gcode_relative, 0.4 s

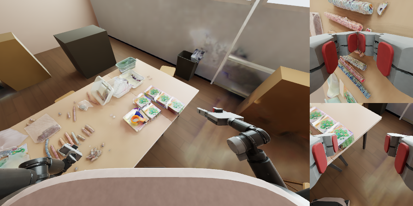R 536 -398 325, 74 1 -67, 1 -100 -1, 105. L 341 741 10, 35 61 -71, -35 -62 -70, 12. Base. Camera 80 -1 997, 61 0 -79, 0 -100 0

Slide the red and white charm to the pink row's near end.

T1 G91 G1 X-0.1 Y0.0 Z0.5 A0.0 B0.0 C0.0 S105.1
T2 G91 G1 X1.7 Y0.6 Z0.3 A0.0 B0.0 C0.0 S12.2
